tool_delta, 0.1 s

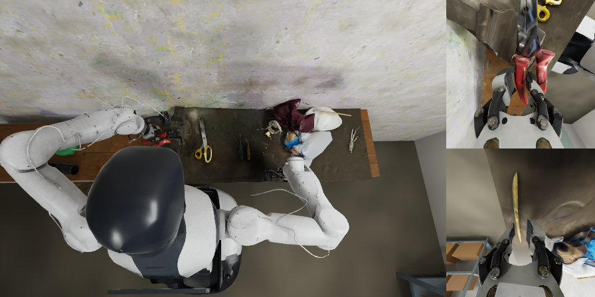R 337 1212 147, 0 100 1, -2 -1 100, 24. L -325 1005 313, 24 97 3, 35 -6 -93, 21. Camera 1242, 0 97 24, 100 0 0

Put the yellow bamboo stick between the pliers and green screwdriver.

R494492505500500498499 L534514508502501487479
